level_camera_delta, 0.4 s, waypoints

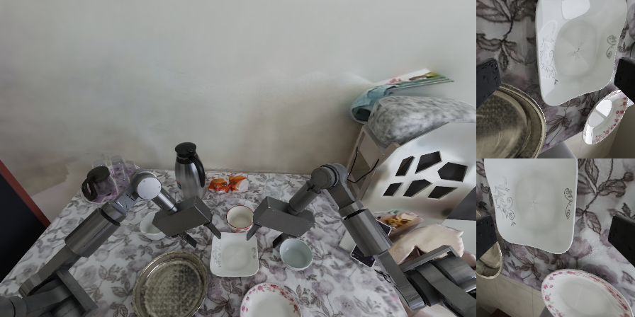R 84 680 441, -44 90 1, 90 44 0, 94. L -110 698 455, 50 87 -3, 87 -50 0, 94. Base. Camera 798, 0 61 80, 100 0 0

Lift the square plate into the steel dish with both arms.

R501508499500500500460 L501505503501500500460 B500500500
